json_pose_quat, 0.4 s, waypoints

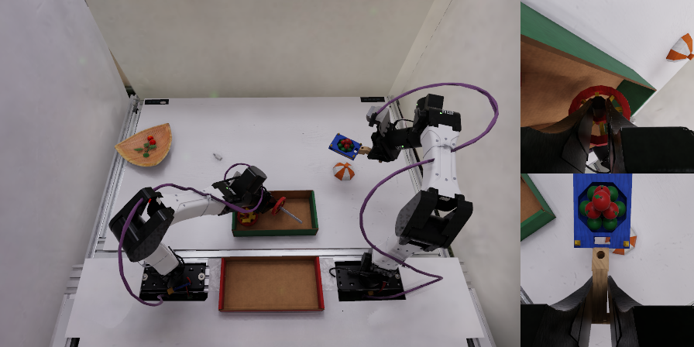R 325 -312 203, 36 59 -72, 85 -53 -1, 14. L 235 -10 45, 42 -44 -80, 62 -50 60, 15. Camera -181 18 937, 51 1 -86, 0 -100 -1
{"right": {"position": [0.325, -0.312, 0.203], "rotation": [0.183, -0.812, -0.450, -0.324], "gripper": 0.014}, "left": {"position": [0.235, -0.010, 0.045], "rotation": [0.302, 0.860, 0.398, 0.102], "gripper": 0.015}}

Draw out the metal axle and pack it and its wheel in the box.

{"right": {"position": [0.325, -0.314, 0.204], "rotation": [0.185, -0.814, -0.445, -0.325], "gripper": 0.000}, "left": {"position": [0.250, -0.024, 0.051], "rotation": [0.265, 0.863, 0.361, 0.234], "gripper": 0.000}}
